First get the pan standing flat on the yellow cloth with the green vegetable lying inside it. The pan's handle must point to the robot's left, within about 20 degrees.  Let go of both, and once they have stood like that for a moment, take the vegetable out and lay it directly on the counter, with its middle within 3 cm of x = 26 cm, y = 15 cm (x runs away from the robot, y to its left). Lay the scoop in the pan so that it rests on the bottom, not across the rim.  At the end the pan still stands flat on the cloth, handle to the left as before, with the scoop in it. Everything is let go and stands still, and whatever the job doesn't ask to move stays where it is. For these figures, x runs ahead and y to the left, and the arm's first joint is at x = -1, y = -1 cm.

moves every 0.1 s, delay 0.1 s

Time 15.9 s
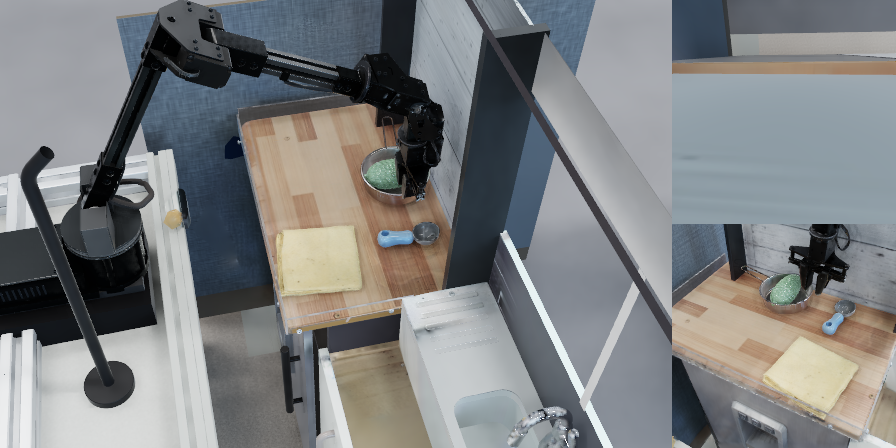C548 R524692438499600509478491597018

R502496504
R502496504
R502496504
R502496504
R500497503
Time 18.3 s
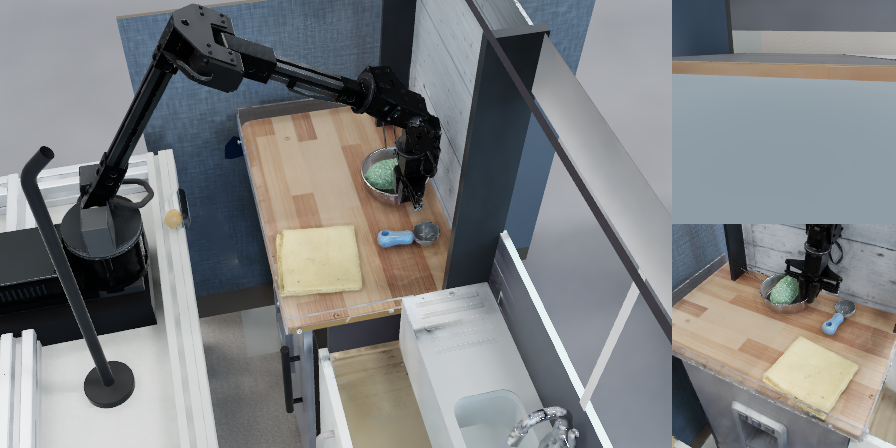C548 R524698440498599510477490597006

R500502500
R499502500
hold
R504487500500500498494
R508474499500500496494
R498469490500499498494
R487468479
R482473469500499498494
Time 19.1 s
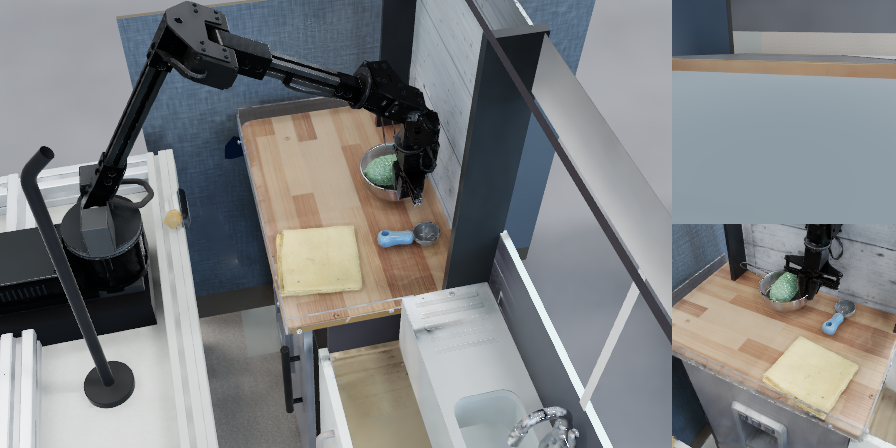C548 R522693439499599510474490596006

R478484461501499498494
R477489456501500499494
R478489456
R477490457500501498494
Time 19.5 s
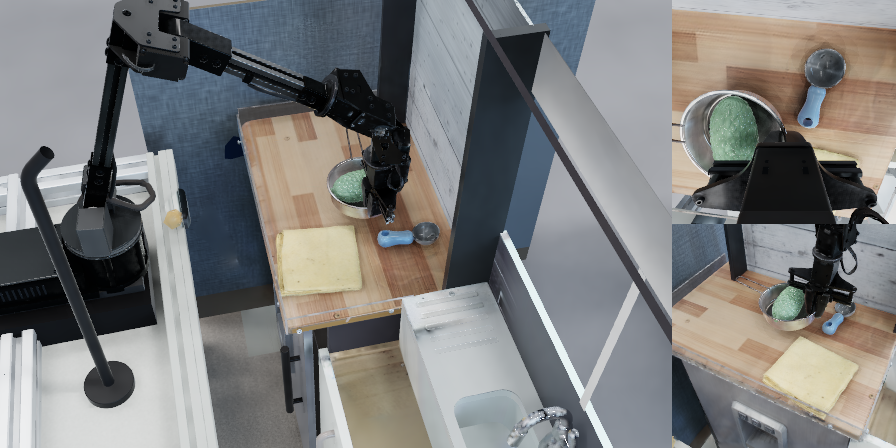C548 R511691424496600509469491595006

R476491457500500498494
R479491460
R480492463500501497494
R486496472
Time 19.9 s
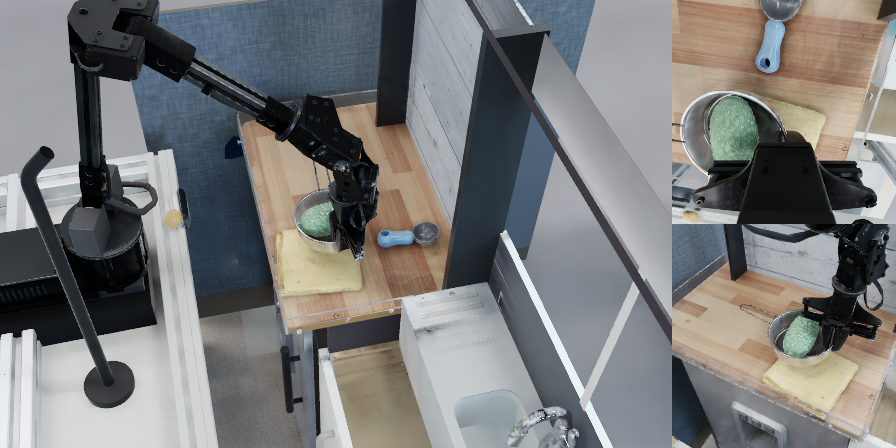C548 R501691410496600508465491593006

R492500480
R498498489
R501495494
R502493496
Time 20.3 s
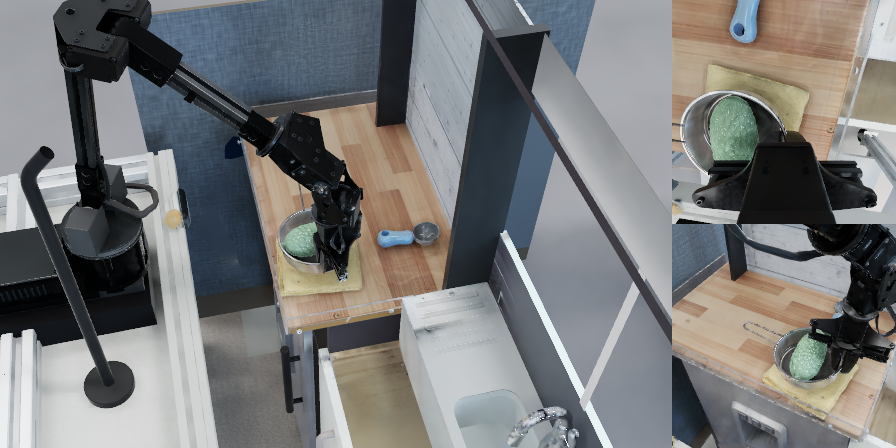C548 R498693406497600508466492594006

R502493496
R502493496
R502493496
R502495497
R501497499
